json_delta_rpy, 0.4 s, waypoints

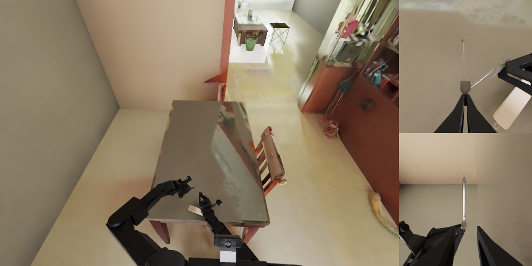R 460 115 96, 90 43 1, 1 0 -100, 27. L 494 187 111, 36 -62 -70, -87 -50 0, 3. Camera -79 79 1222, 70 5 -71, 6 -100 -1

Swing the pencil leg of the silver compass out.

{"right": {"position": {"x": -13.0, "y": -12.4, "z": 1.8}, "rotation": {"roll": 0.0, "pitch": -0.1, "yaw": 0.5}, "grip": 0.28}, "left": {"position": {"x": -1.0, "y": 0.8, "z": -2.0}, "rotation": {"roll": 0.3, "pitch": -0.1, "yaw": -0.1}, "grip": 0.00}}
